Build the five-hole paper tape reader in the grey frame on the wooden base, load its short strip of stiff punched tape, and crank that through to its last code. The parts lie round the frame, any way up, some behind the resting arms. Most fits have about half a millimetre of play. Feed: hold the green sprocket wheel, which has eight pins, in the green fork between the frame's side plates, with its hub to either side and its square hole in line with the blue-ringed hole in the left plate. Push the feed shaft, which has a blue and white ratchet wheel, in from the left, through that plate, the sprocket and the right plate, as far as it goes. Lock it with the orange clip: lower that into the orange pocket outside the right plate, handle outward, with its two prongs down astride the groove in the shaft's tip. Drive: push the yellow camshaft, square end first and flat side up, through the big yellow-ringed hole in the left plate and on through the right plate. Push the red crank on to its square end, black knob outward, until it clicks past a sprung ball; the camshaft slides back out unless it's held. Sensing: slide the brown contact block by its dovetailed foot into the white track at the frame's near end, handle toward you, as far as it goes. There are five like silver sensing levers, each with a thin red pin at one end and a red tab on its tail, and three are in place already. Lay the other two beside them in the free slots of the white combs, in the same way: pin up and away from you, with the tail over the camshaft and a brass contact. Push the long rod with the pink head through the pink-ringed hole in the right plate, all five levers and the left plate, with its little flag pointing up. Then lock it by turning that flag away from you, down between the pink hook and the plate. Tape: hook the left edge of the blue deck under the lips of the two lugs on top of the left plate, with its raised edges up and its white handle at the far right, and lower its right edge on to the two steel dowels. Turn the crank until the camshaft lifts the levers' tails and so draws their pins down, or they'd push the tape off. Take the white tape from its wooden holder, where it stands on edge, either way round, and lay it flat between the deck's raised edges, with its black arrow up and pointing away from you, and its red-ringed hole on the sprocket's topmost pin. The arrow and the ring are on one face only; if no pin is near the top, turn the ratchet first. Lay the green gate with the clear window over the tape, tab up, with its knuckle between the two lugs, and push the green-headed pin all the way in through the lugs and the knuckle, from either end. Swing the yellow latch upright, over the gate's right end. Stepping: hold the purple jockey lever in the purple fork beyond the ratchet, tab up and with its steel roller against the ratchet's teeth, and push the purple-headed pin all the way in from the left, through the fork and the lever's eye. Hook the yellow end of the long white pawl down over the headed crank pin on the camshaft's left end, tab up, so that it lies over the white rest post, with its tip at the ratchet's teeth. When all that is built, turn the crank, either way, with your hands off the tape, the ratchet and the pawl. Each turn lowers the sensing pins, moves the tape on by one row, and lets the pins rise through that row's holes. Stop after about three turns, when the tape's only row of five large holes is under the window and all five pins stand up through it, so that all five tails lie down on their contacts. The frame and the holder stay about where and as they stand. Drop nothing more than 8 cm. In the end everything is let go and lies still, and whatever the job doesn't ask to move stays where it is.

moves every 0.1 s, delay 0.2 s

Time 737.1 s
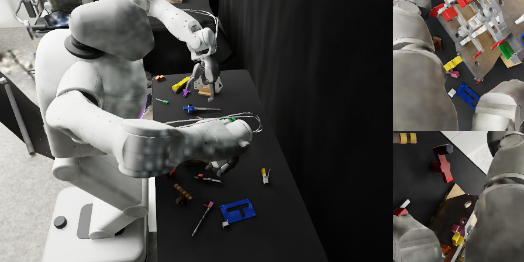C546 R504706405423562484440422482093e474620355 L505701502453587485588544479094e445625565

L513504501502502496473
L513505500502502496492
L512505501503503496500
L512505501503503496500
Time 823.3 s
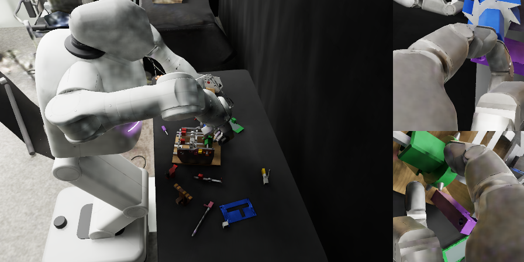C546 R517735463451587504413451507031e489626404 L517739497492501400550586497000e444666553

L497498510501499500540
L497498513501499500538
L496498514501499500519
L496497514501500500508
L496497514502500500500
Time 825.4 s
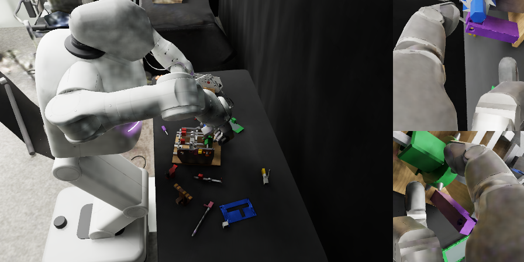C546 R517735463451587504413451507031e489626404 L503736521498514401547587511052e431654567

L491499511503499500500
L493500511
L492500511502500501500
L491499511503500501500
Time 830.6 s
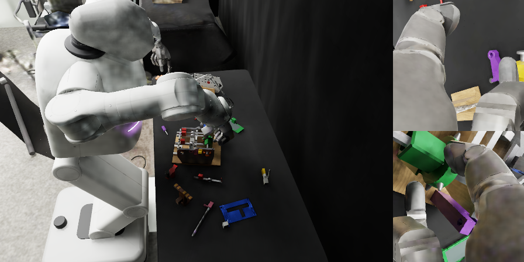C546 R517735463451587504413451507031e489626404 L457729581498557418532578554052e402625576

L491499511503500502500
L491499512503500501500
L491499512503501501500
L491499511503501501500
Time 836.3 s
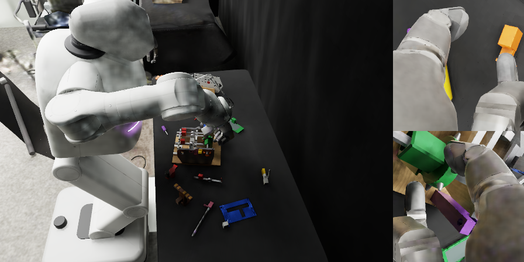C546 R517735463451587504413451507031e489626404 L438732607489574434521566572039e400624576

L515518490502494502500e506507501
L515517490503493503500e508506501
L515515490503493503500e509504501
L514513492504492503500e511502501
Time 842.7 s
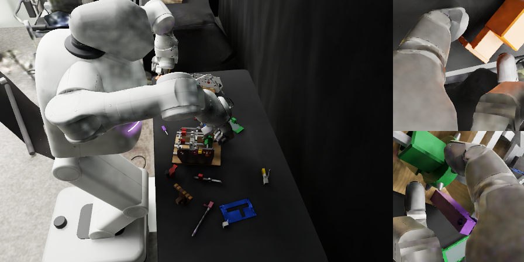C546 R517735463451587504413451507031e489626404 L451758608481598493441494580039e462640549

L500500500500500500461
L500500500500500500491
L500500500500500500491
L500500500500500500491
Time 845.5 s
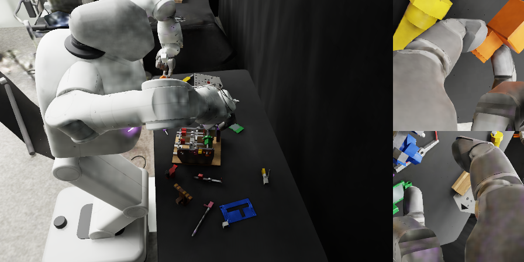C546 R516704464449579534414453480043e484613381 L461744588489586450436532570012e464624548

R500493500504499499500 L503497494496499499491
R500495500504499499500 L504497494496499499491e503501496
R499492501506499499500 L505496490494498499491e503501496
R499491501507500499500 L506496489493498499491
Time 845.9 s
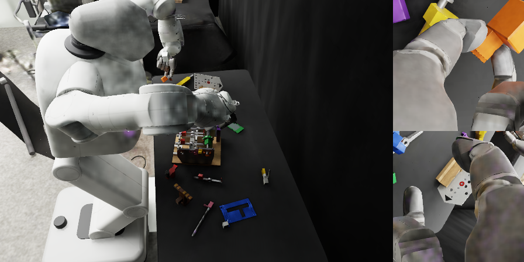C546 R515700464450576540414457474043e482613376 L463743583492581442435540565012e464623548

R500491501507500498500 L506495489493498498491
R500492500506499498500 L506495489493498498491
R500495500504499499500 L503497494496499499491e504502495
R500496501504500499500 L503497494496498499491e505503494
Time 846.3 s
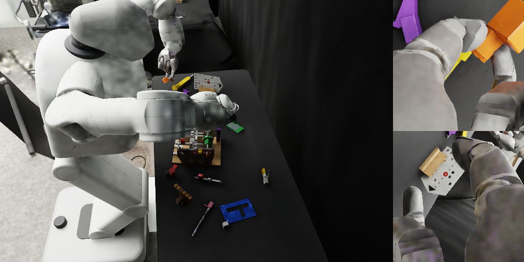C546 R515696465451573547413461470043e481614372 L466741578496574433435548558012e464622548

R499494501506500498500 L506496489494498499491
R499494500507499497500 L506496489494498498491
R500494501506499497500 L506495489493497498491
R499494501506500498500 L506495489493497498491
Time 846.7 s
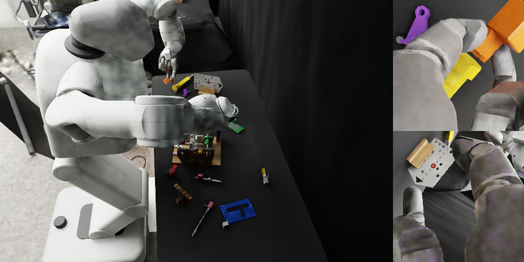C546 R515694465453570553412467466043e480615370 L468739574499569428434554552012e465623547

R499496500504500499500 L504497494496499499491e504503494
R500498500504499498500 L503497494496499499491e506504493
R500497501506499497500 L505497490494498498491
R499497501506500498500 L506496489494497498491
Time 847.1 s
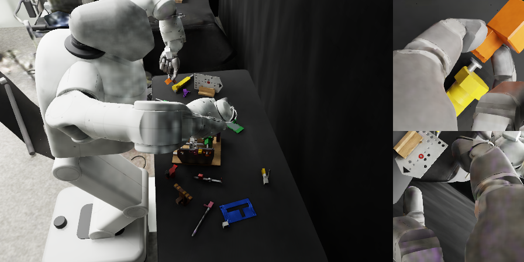C546 R515692465454568557411471464043e480616367 L470738571503563423434559546012e464623547

R499497500506500497500 L506495489494497498491
R499497500506499497500 L506495489493497498491
R500498500504500498500 L503497493496498499491e504504495
R500500501503500498500 L503497493497498499491e505503493
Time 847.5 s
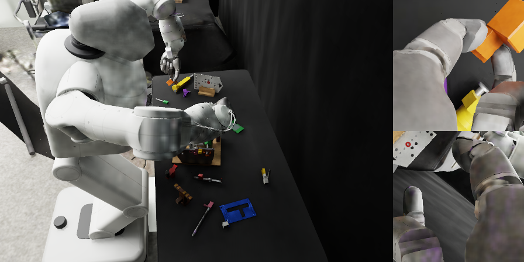C546 R514691465457564563411479460043e479619365 L472736565508554416434566536012e464623547

R499500501505499497500 L505496489495498498491
R499500500506500496500 L506496489494497498491
R499500500505500496500 L506496489494497498491
R499500501505500496500 L505495489494497497491
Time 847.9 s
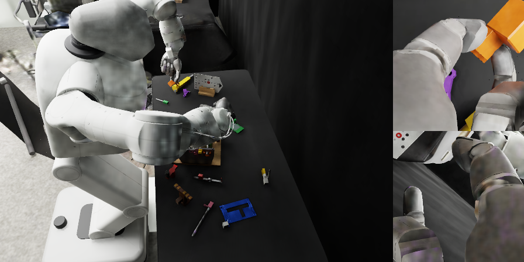C546 R514691466460561568410486459043e479621363 L474734561513548413434569529012e465623547

R500500501504500498500 L503496493496498498491
R500501500504499498500 L504497493496498498491
R499503500505500496500 L506496489494497497491
R499504501505500495500 L505495488494496497491
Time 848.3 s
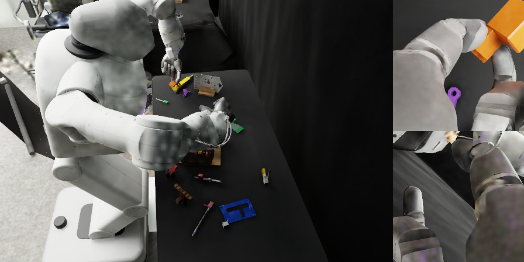C546 R514691466462559572410493458043e479623362 L476732558517541410436574521012e463622548

R499504501504499496500 L505495489495496498491
R500504500504500496500 L506495489494497498491
R500502500504500497500e499512494 L504497492496498498491
R499504500503500497500e499514494 L504497493497497497491
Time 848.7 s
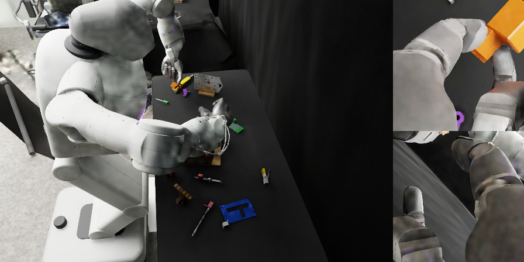C546 R514693466466556576410503458043e480627361 L479730552524532408438578511012e462622550

R499507500503500496500 L506495491496497497491
R499508500504500495500 L508494491495497497491
R498509501505500495500 L508494490495496496491e491497510
R498509501504499495500 L507495490495496496491e490496510
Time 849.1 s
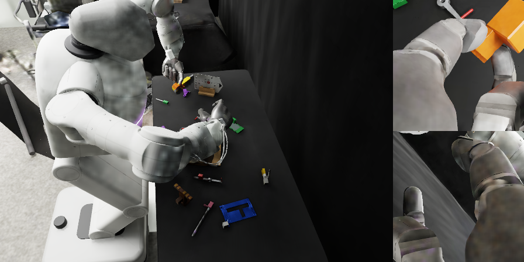C546 R514695466469554579410511458043e480632360 L482729549529525408441581504012e461621551

R499506500503499496500 L505496494496497497491
R499502500e497513494 L506495494497498498491
Re496511492 L508493493497497497491
L509493492496497497491
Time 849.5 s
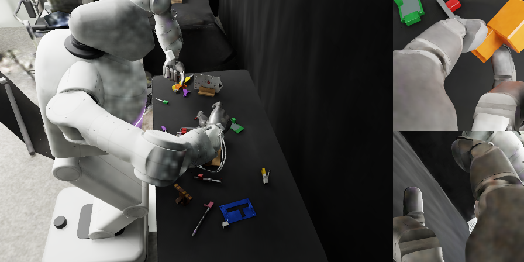C546 R513697467472552581411518457043e480636360 L484727545534518408445583496012e459620554

L509493493496497497491
L509493493497497496491e491496508
L510492493497497496491e490497509
Re497507496 L505495496497498498491
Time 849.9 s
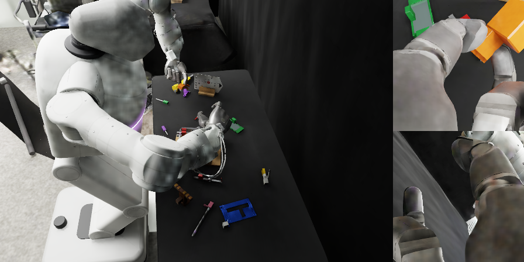C546 R513698466472552581411518458043e479639359 L489723542540511409450586488012e457619555

Re497508495 L501498492496498500491
L500499488494496500491
L500499487493496500491
L499499487494496500491
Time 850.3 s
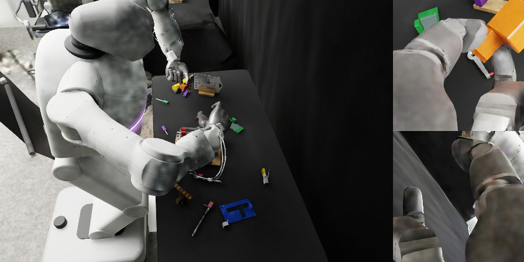C546 R513698466472552581411518458043e478640358 L490722538544504410452585481012e455619557

L499499487494496500491e491503508
L503497489494496499491e489504510
L504497490494495499491
Re497507496 L506497489494495499491
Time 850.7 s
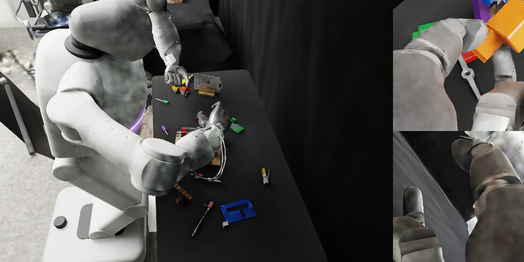C546 R513698466472552581411518458043e478640357 L491721533549495413454583469012e453621559

Re497508496 L507497490494495498491
L505497493495496498491
L503498491496497499491e492505507
L503498488495497500491e492506507
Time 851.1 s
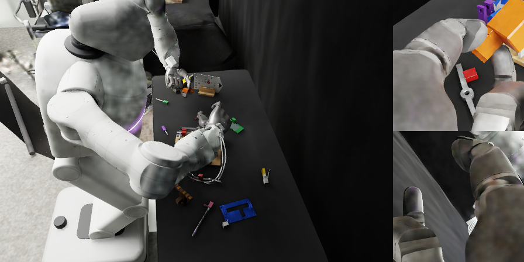C546 R513698466472552581411518458043e478642357 L493720529555488417458582460012e451623561

L501499488494497500491
L502499487494497500491
L503499487494497499491
L503499488495498499491
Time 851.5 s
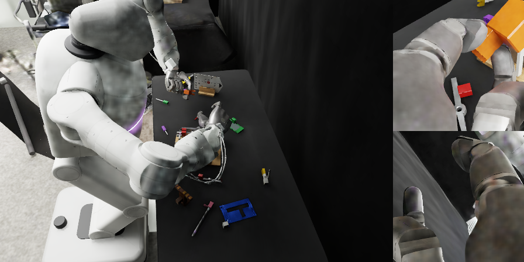C546 R513698466472552581411518458043e477642356 L495719523559480422461578451012e449626563

Re497506497 L503498489496497499491e493506505
Re497507497 L504496489495496499491e491506507
L503496489495496499491
L505496488495495499491
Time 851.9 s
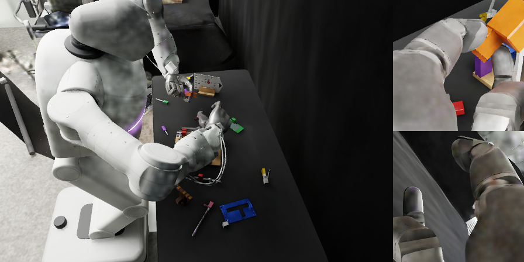C546 R513698466472552581411518458043e477643356 L496718518562473426465575444012e449628563

L505496488495495498491
L502498493497498499491
L504497495498497499491e492505505
L508494493497494497491e490506506
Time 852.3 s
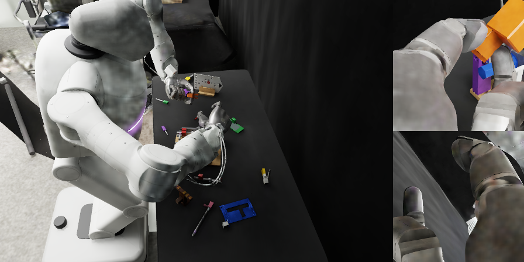C546 R513698466472552581411518458043e477644356 L498716513566467432470571436012e448631564

L507494493496493497491
L507493491496493497491
L506495493497495498491
Re497505497 L505496492497496498491
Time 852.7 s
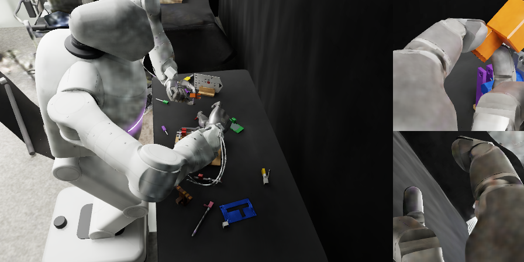C546 R513698466472552581411518458043e477644356 L502713510571460441480568430012e446633565

Re497506497 L505495490497495498491e494509503
L505495488496495498491e493510503
L504497490496494498491
L505496488496495498491
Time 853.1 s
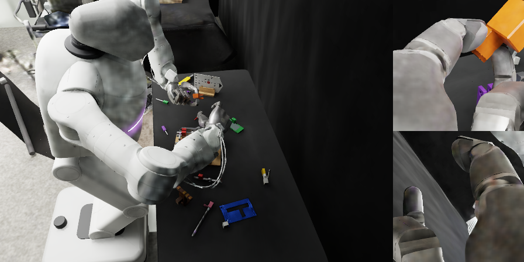C546 R513698466472552581411518458043e476645355 L504711506574455449488565425012e446635565

L504497491497497498491
L504497492497496498491e495510501
L505496490497495498491e494512502
L504497489497495498491
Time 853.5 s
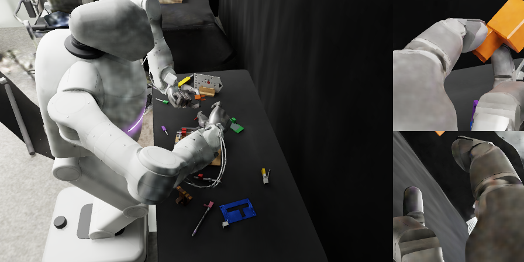C546 R513698466472552581411518458043e476645355 L507709502575450457495561421012e447639563

L505496488496495498491
L505495487496495498491
L503497491497496498491e496511500
L503497491497497498491e493513501
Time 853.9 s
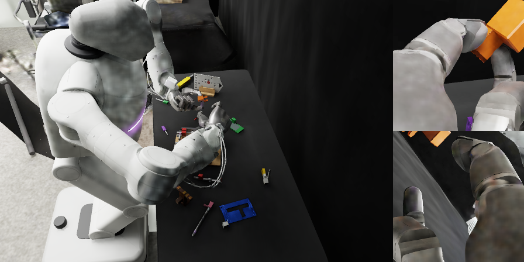C546 R513698466472552581411518458043e476645355 L509708497577446466504557418012e446644563

L504498491497495498491
Re498505498 L505496488497495498491
Re497506497 L504496488497496498491
L503496490498497498491e495512499
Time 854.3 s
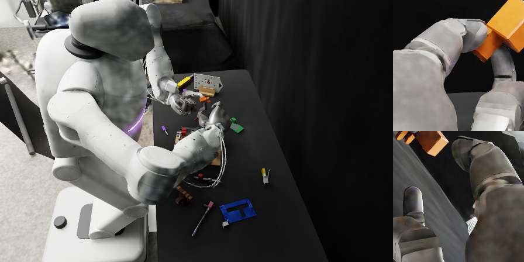C546 R513698466472552581411518457043e476646355 L511706493578442475512553416012e446648561

L503496491498497498491e492513500
L502499495498497499491
L502498493498498499491
L503497494498498499491
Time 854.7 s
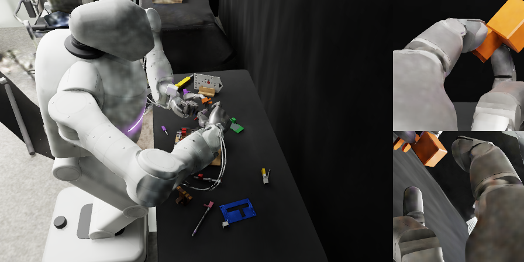C546 R513698466472552581411518458043e475647354 L513705490577440480517550415012e446652560

L502497494499498498491e494511499
L502498495499498499491e491512500
L501500496499498500491
L501498496499498499491
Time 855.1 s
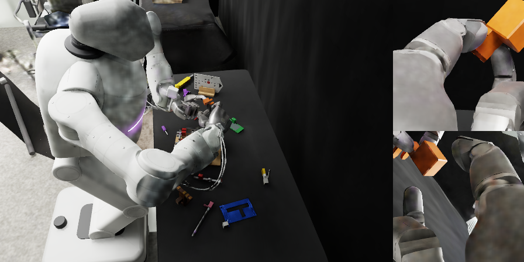C546 R513698466472552581411518458043e475647354 L514704487577438485521547414012e446656559

L501498496499498499491
L501498496e494509499
L501498496499499499491e492510500
L500500497
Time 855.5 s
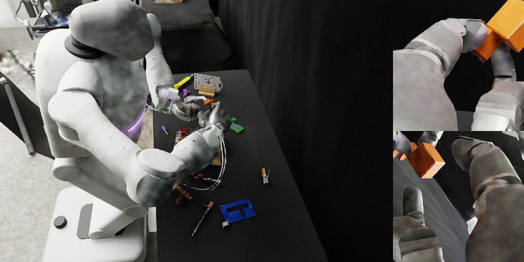C546 R513698466472552581411518458043e475647354 L515703486577437488524546414012e445658558

L501499496499499499491
L501498497
L501498497500499499491e494508499
L501498496499498498491e493510498
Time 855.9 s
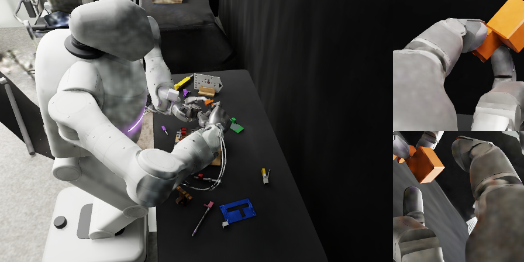C546 R513698466472552581411518458043e475647354 L515703485577437491526544414012e443661557

Re498505498 L500500497
Re498505498 L501498496499499499491
L502498497
L500499498
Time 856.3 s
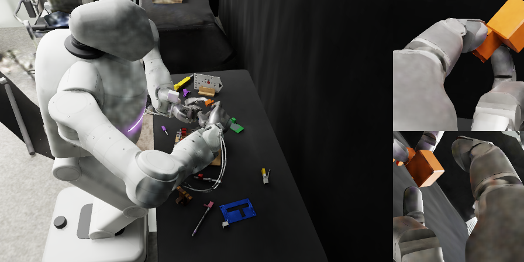C546 R513698466472552581411518458043e475648354 L516702483576436494529542414012e442664556

Le495504500
Le495504500
hold
hold
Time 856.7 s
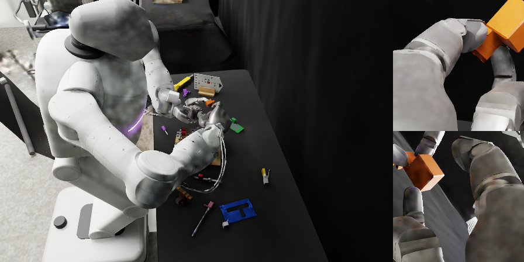C546 R513698466472552581411518458043e475648354 L516702483576435495529542414012e442664556

hold
R502499504499500500494
R503498508499501499494
R502497510
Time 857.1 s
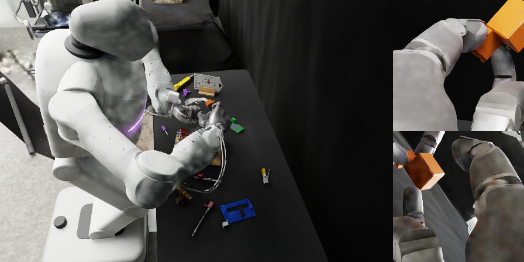C546 R513698467472552580411517458043e475648354 L516702483576435494529542414012e441665556

R502498509499500499500
R503498507
R502497506500500498500
R501498505
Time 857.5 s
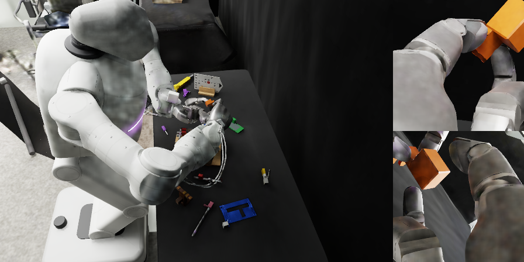C546 R514697470473553580411518458040e477648356 L516702483576435494529542414012e441665556

R501499505
R501500505
R500500505499500499500
R500500505
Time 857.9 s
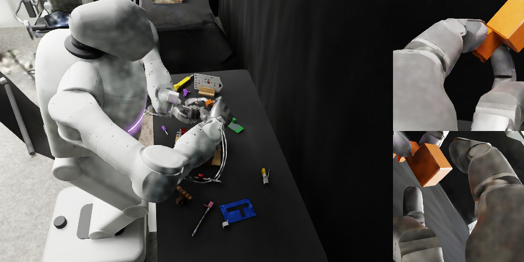C546 R515697473474554580411519458040e478647358 L516702483576435494529542414012e441665556

R500499504
R501500504
R501500504
R500500503500500499500
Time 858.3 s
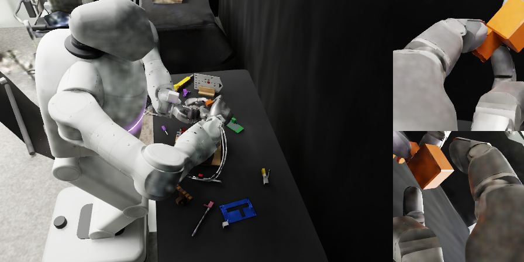C546 R515697474474555580411520458040e479647359 L516702483576435494529542414012e441665556

R500500503
R499501504
R499501504
R500501503
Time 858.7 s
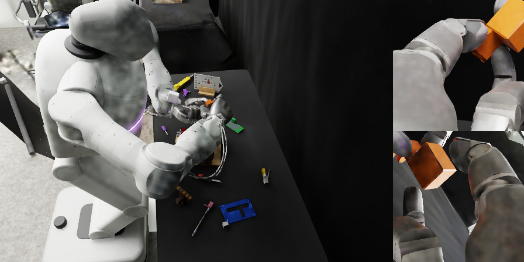C546 R515697476475555580412520458040e480647360 L516702483576435494529542414012e441665556

R500501503
R499501504
R499501503
hold
